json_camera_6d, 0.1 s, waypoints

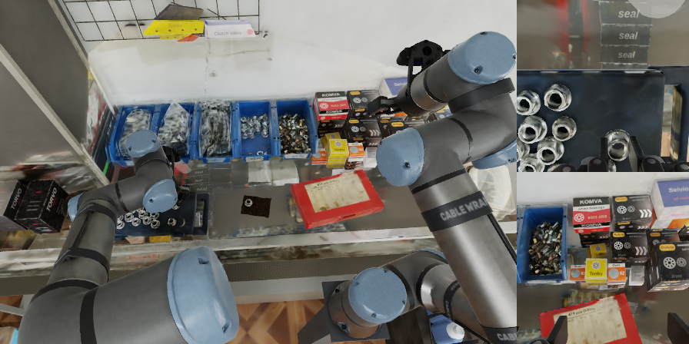R 322 -140 747, -1 8 100, 100 -2 1, 87. L -269 98 983, 1 54 84, 100 -4 1, 22. Camera 964, -1 -54 -84
{"right": {"position": [0.322, -0.140, 0.747], "rotation": [-0.022, -0.997, 0.079, 1.000, -0.022, 0.009], "gripper": 0.087}, "left": {"position": [-0.269, 0.098, 0.983], "rotation": [-0.036, -0.841, 0.540, 0.999, -0.037, 0.008], "gripper": 0.022}}

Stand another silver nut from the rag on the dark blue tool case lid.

{"right": {"position": [0.322, -0.140, 0.747], "rotation": [-0.022, -0.997, 0.079, 1.000, -0.022, 0.009], "gripper": 0.087}, "left": {"position": [-0.279, 0.106, 0.981], "rotation": [-0.034, -0.840, 0.541, 0.999, -0.036, 0.008], "gripper": 0.000}}
